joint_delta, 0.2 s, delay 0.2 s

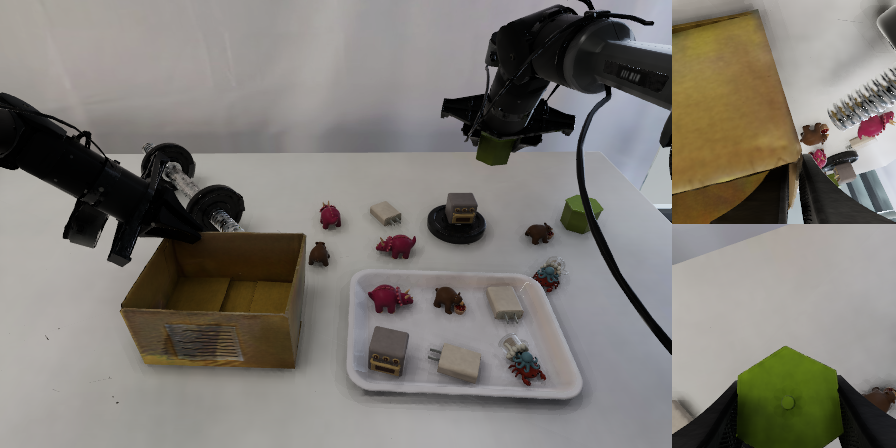R joints 10 130 -116 -15 48 35, 586 -245 163, 62 -16 -77, -30 -95 -3, 47. L joints -1 126 -93 -52 67 -55, 458 183 95, 17 -66 -73, 96 -5 27, 6. Camera -8 -16 457, 80 1 -60, 0 -100 -1

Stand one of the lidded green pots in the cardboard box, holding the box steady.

R546448572536475455496 L500500500500500500495
